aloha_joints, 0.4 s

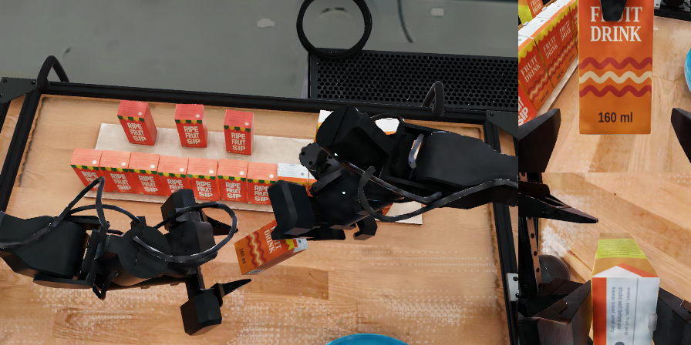R joints -19 90 67 -29 -26 61, 60 -57 179, -23 67 -71, 23 -67 -71, 29. L joints -2 94 50 12 -19 -11, 35 11 145, 28 -81 -51, -94 -33 0, 71. Camera -160 -30 848, 42 2 -91, 8 -100 1
[-0.042, 1.638, 0.872, 0.203, -0.324, -0.200, 0.90, -0.330, 1.570, 1.166, -0.508, -0.449, 1.060, 0.36]

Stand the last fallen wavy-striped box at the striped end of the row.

[0.107, 1.446, 0.784, -0.006, -0.242, -0.027, 0.39, -0.455, 1.437, 1.180, -0.818, -0.344, 0.614, 0.18]
